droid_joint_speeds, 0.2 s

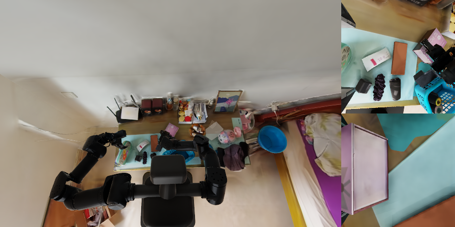R joints -47 -10 101 -75 59 28 74, 420 -17 40, 39 -24 -89, 53 85 0, 106. L joints 28 70 12 -126 13 32 -65, 324 312 240, 8 -49 -87, -99 -17 0, 90. Camera 56 -3 1396, 39 -2 -92, -3 -100 1

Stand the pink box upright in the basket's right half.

[0.08, 0.15, 0.24, 0.08, 0.35, 0.34, 0.13, 0.00, 0.00, 0.00, 0.00, 0.00, 0.00, 0.00, 0.00, 0.16]
